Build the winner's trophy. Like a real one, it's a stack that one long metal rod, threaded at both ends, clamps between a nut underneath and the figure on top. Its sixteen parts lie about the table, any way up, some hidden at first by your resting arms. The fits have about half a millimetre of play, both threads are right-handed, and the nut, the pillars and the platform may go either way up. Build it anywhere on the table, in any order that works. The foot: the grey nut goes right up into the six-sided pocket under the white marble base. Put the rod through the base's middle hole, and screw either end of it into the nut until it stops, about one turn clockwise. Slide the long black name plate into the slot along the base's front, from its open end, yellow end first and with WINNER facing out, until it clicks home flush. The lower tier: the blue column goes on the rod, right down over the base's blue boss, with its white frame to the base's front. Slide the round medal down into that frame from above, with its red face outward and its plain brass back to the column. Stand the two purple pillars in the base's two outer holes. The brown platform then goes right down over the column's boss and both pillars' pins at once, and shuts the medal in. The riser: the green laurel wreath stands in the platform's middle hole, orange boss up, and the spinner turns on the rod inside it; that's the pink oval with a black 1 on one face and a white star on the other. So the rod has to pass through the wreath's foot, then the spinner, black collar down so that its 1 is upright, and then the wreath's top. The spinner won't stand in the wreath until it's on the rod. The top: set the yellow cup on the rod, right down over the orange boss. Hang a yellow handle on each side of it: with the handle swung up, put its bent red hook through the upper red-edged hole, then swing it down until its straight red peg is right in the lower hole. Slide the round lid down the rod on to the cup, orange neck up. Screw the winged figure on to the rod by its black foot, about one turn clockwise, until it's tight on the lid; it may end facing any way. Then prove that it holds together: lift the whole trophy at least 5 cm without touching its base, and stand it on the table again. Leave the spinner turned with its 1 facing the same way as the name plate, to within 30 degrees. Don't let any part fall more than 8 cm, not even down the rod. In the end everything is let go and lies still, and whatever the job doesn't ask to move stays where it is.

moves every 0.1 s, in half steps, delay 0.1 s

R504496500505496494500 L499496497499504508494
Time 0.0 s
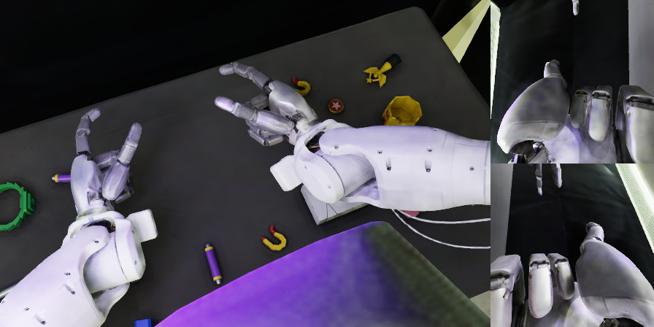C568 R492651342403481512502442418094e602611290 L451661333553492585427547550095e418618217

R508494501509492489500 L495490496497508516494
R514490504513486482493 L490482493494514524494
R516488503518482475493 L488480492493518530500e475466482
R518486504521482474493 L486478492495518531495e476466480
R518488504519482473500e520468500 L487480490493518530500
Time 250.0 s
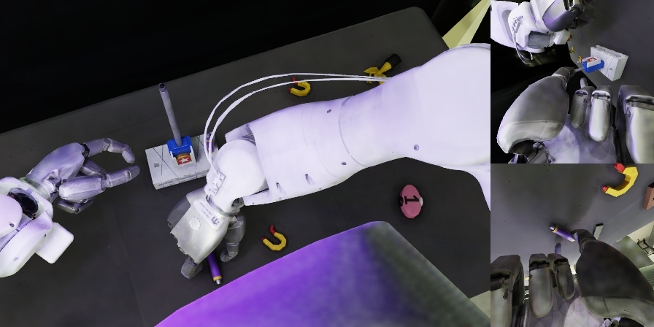C568 R486690285508597476595500531032e553586298 L456662317588545516460550577023e409598215

R500506500
R501506498
R499506497
R499508497
R499508497
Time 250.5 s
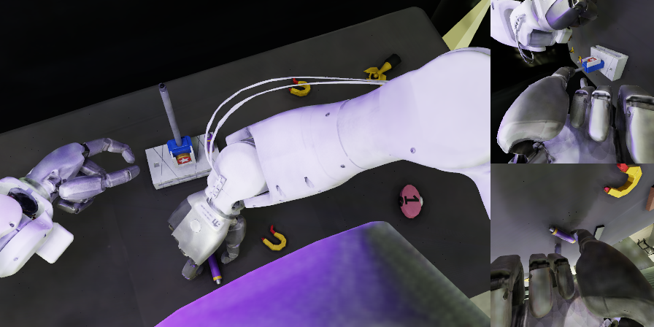C568 R486692284508597476595500531032e553587298 L456662317588545516460550577023e409598215

R498506499e508510501
R498506499e508510501
R503506499
R501506498
hold
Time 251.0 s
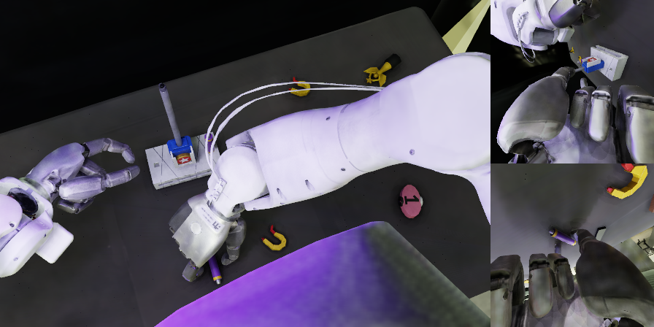C568 R486693284508597476595500531032e553589298 L456662317588545516460550577023e409598215

R500502500500502500488
R500500500500502500488
R500500500500500500495
hold
hold
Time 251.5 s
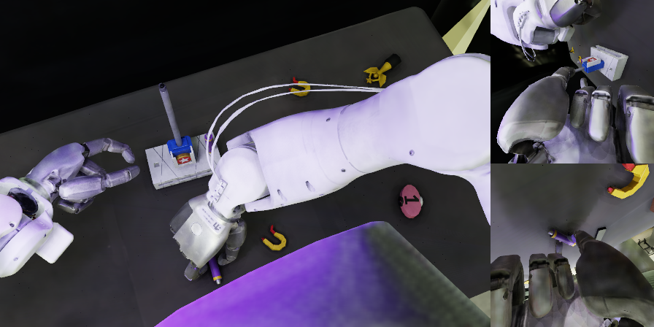C568 R486694284508597476595500531019e553589298 L456662317588545516460550577023e409598215

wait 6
R500502500
hold
hold
R500502500
hold
R500502500
R500502500
R500504500
hold
hold
R500502500
R500502500500500500482
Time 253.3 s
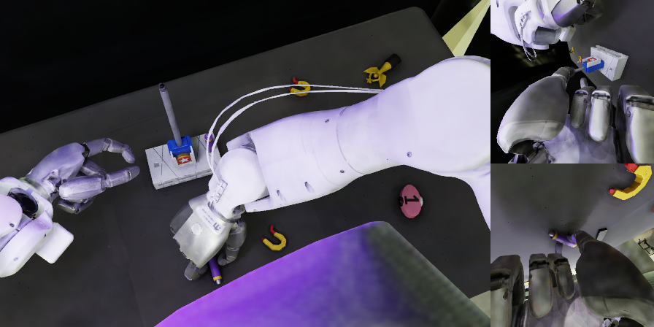C568 R486695284508597476595500531015e553590298 L456662317588545516460550577023e409598215

R500502500500500500482
R500500500500500500491
R500500500500500500492
R500500500500500500492
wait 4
R500488500497504501492 L501494492504502502500
R503478499494506499492 L503488484507506503500
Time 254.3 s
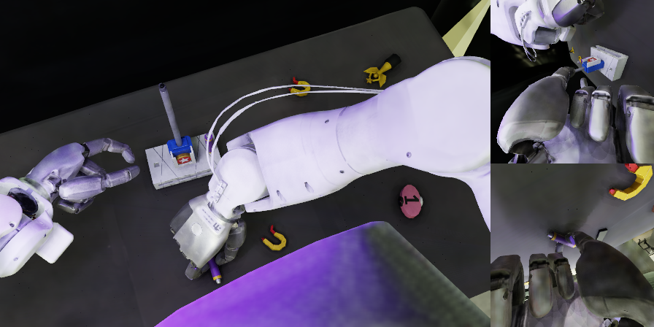C568 R486693283507596474595501530011e554589298 L456661316587546516461548578023e409597214

R503472499494508499492 L504486482510506502500
R503476497496506500492 L502488486508506501500
R503484499494508499492 L503488484507506503500
R503488497492510499492 L505486478510506502500
R503488497492510499492 L504484477512506503500
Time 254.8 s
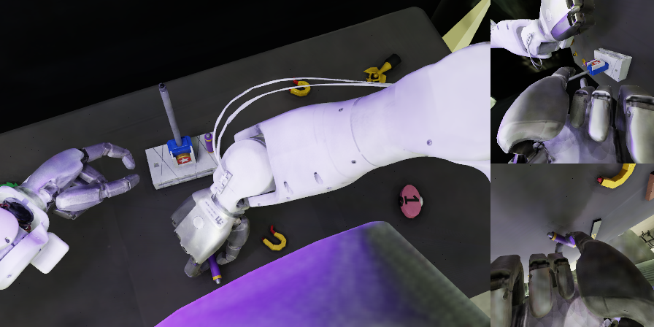C568 R487689283506595469597502524011e557587299 L457658311587547515464541584023e407596210

R503488497490510498492 L504484477512508503500
R506488496490510498492 L504484477512508503500
R505492498494508499492 L503488484508506501500
R503492499494508499492 L503488484508506501500
R503492497492510499492 L505486480510508502500
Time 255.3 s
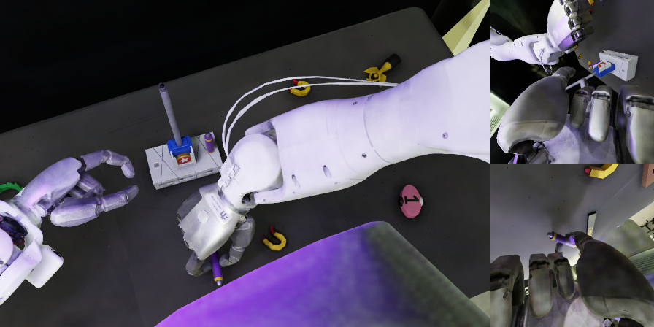C568 R488686282504592461599502515011e561587300 L458654306587547513469532589023e406594205

R504492495490510498492 L504484477510508502500
R504492495490510498492 L504484477512506503500
R506494496491510500492 L504484477512506503500
R503496497494506499492 L503488484507506503500
R503494497492508499492e504496502 L504492482507506503500
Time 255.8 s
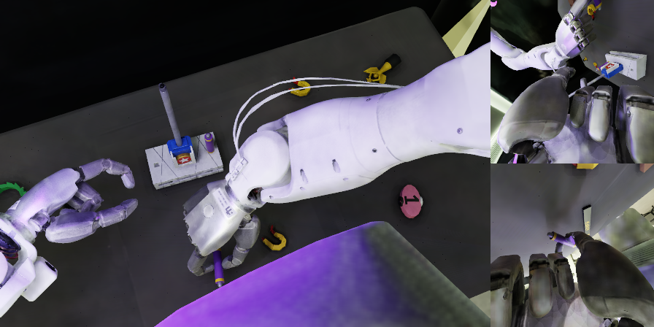C568 R489684281502589454600502507011e564587301 L459650301587549512474523594023e405593200

R504492495490510498492 L506492476512508503500
R503490497489510499492 L505492474514508504500
R506490496489512499492 L505492474512510503500
R506492496492510499492 L504494477510508502500
R503494497492510499492 L507502479510506502500
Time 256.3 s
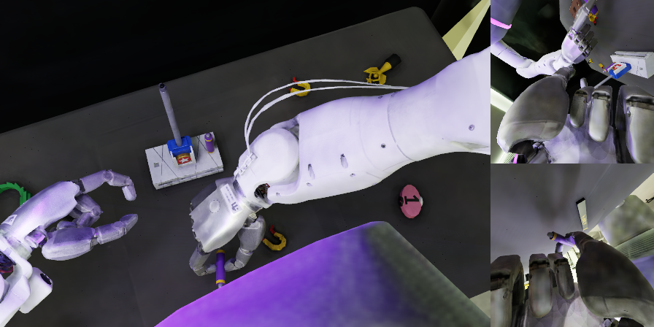C568 R491682280498584446600501497011e567587301 L461648294586550510482511598024e404593195

R502492496490510498492 L510510478512508503500
R503492497490510498492 L511514476512508503500
R503492497490510498492 L511514476510508502500
R503492497490510498492 L511512476510508502500
R503494499494506499492e520512500 L507508485508506501500
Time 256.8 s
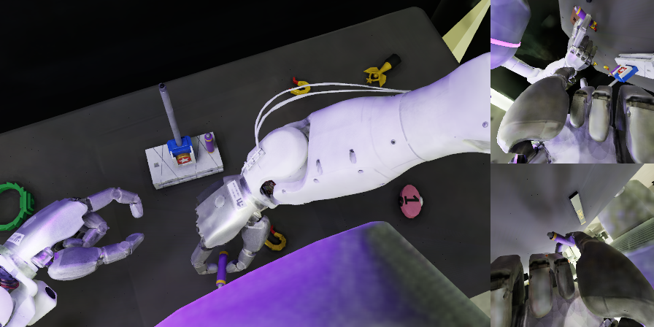C568 R491680279494579439599499489011e570588301 L464651288585551509489501599024e404593194

R500494500490510498491e520514500 L509512491504504500500
R497490501485514495491 L516516490505504502500
R496486500483516494491 L521518488505504502500
R497492501490510498491 L512510492
R493490506485512495491 L503504497
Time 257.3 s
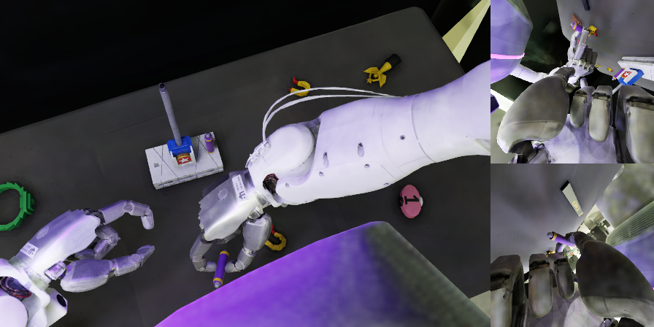C568 R491677279490573432598494480011e574590301 L467654286585552509492496600024e404595194

R485482509477518492491
R491488505485512493491e516518499
R491488505485512493491e517520497 Le501510494
R487484509477518492491 Le501512494
R490488507485512495491
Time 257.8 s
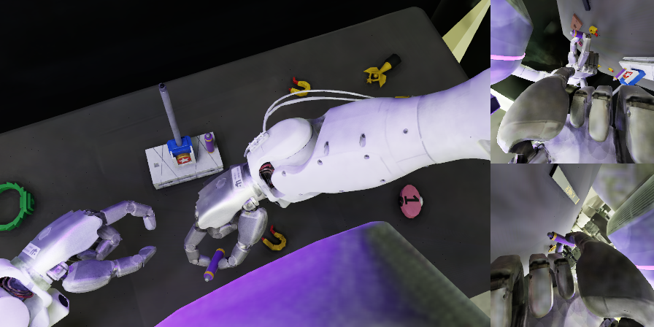C568 R487673281484560421593483468011e577594301 L467654285585552509492496600024e405595193

R489488506485512495491
R485482509477518492491
R490490507484512493491e512520497
R490490507485512493491e515522496
R488486508479516493491
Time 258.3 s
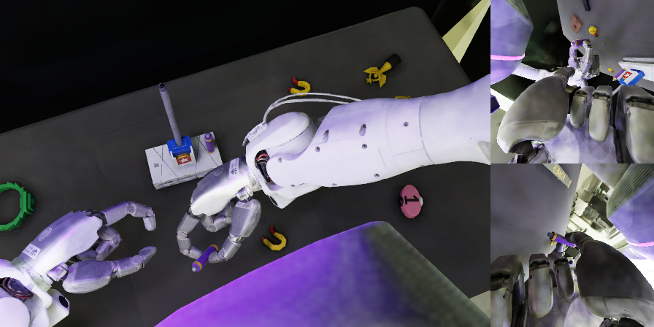C568 R484670282478549416588473461011e578596301 L467654286585552509492496600024e405596193

R488488508483512494491
R490490507485512493491
R489486506484514493491
R489488506483512494491e513518495
R494492504489508495491e513520495
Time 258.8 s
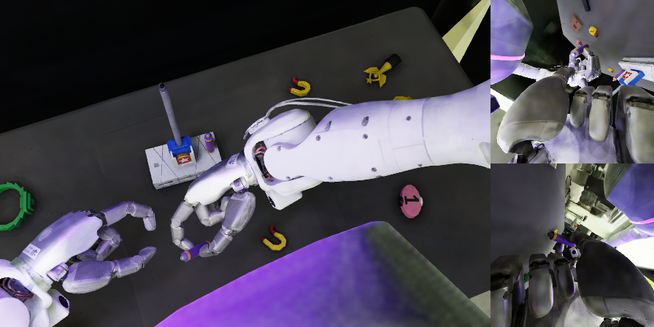C568 R481666284470537412581461456011e579598300 L467654286585552509492496600024e405596193

R497494503491508496491
R492492503488508497491
R494492504489508495491
R494492504491508496491
R494492504491508496491
